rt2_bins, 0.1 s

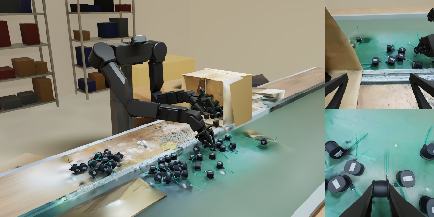R 620 58 28, 60 21 -77, 33 -94 0, 24. L 445 231 122, 93 1 -36, 0 -100 -2, 99. Camera 1408 -997 700, -70 63 -34, 67 74 0

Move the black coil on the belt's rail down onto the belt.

0 127 130 124 131 129 128 255 128 128 128 128 128 128 3
